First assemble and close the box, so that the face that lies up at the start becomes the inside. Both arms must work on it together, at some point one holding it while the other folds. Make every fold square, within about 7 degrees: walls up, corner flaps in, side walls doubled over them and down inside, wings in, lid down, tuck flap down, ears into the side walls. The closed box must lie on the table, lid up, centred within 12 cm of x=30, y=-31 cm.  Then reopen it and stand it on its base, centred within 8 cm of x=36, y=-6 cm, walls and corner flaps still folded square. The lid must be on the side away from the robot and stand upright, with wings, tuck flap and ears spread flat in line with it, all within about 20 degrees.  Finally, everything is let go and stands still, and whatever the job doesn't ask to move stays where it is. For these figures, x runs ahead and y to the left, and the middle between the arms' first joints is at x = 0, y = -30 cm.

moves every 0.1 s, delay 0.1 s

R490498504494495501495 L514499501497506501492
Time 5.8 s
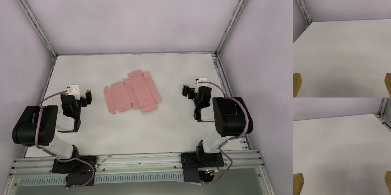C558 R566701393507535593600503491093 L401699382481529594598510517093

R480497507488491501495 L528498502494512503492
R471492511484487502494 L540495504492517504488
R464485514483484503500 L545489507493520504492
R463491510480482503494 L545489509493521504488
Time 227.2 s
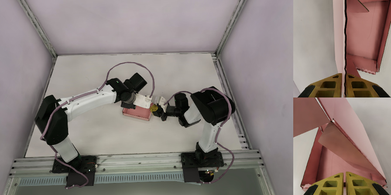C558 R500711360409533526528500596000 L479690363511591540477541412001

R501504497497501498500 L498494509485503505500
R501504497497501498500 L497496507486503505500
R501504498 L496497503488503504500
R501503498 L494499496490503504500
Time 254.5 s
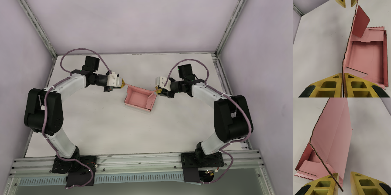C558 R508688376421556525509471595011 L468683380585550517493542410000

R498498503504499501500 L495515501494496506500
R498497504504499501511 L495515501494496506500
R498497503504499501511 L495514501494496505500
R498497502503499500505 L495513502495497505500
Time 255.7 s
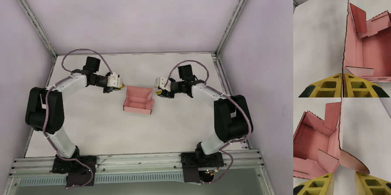C558 R509689377421555526509468594021 L466687380582556516493537407000

R521481481498505497500
R509488475496509492500
R505499472495515489500
R506512471492521487500
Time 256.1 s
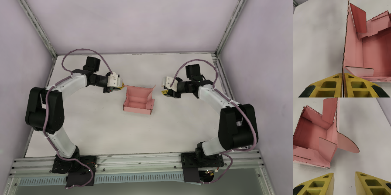C558 R515684374425558532513465593021 L466687380582556516493537407000

R509518475492526488495
R511518480495530490495
R508515486499532493500
R505511493503534495500
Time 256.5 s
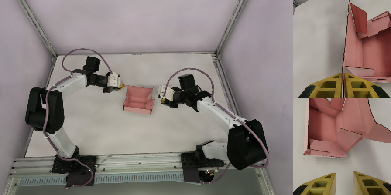C558 R515690363440569540524468592017 L466687381582556516493537407000

R499506502507535499500
R497502507510537502500
R495499513513537506495
R493495517515538509495
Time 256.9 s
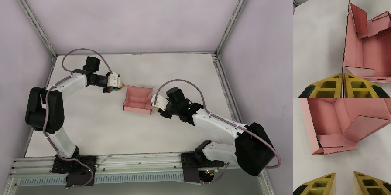C558 R512698357455572554542464583016 L466687381582556516493537407000

R491494520516537511495
R490495519516536513500
R490493518518535516500
R490491517519534518500
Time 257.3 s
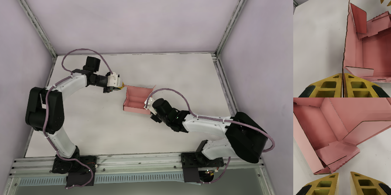C558 R506702358469564570563458566010 L466687381582556516493537407000

R489490516519533520500
R489489515520531522500
R487487515520530524500
R484484515521528526500
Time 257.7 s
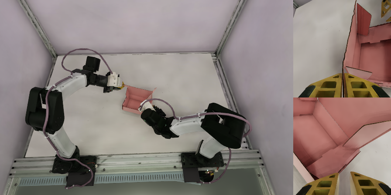C558 R501707359482552583579458544010 L466686380582555515493537407000

R481482516522527528500 L499502500
R478481516522526529500 L499502501
R486479513518520524500 L499502501
R489481512516518523500 L499502501
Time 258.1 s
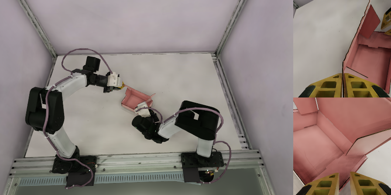C558 R495709361491537593592467522010 L467686380583554515493537407000

R493484512515517521500 L499502501
R490489512514516519500 L499502501
R493488508511513515500 L499502501
R496489507509511514490 L499502500
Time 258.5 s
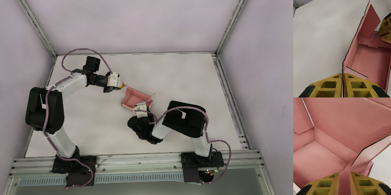C558 R492709364498526596598480508010 L467686380582555515493537407000

R498490507509510513490 L499502501
R497493509509510512500 L499502500
R497494509509510512500 L499502500
R497494510509510512500
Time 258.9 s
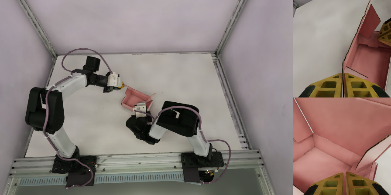C558 R490709366501521598599489502000 L466686380582555516493537407000

R499495508507509510500
R501495505505507507500
R502496504504505505500
R502496503503505504500
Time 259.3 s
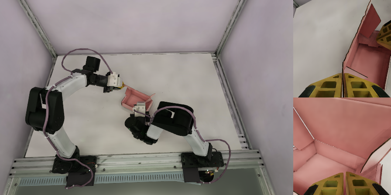C558 R489708367503517599600496498000 L466686381582555516493537407000

R503496503503505503500
R503497503502505502500
R503497502502504502500
R502497502501503502500
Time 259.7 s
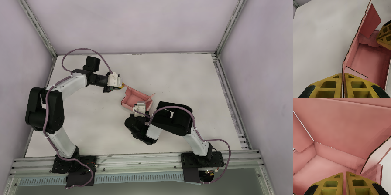C558 R489708368505515599600498496000 L466686381582555516493537407000

R502499501
hold
hold
hold
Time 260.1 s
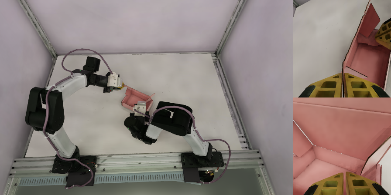C558 R489707368506514599600500493000 L466687381582555516493537407000

hold
hold
R502501496500493498500 L498502499500499497500
R503502491500486499500 L495505499501499495500
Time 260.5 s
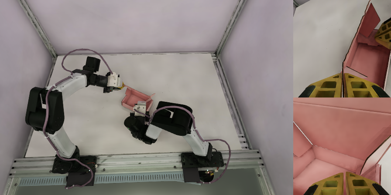C558 R489707368507514599600500493000 L466687380582555516493537407000

R505502487500479499500 L493505499501499493500
R502500486500475500500 L492499502503498490500
R498495486501472502500 L495493504503499491500
R495495485500470502500 L497489506503499493500
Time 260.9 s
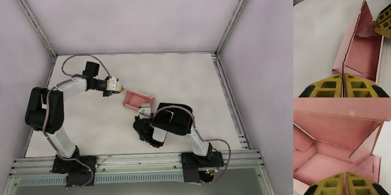C558 R493709365494515599600498507000 L465692378583553516495535407000

R493495488500476501500 L498485508504499494514
R489493491501483502500 L499485506503500495512
R487491493502487502500 L499487504502500495509
R491491494502491502500 L500487502501500495500
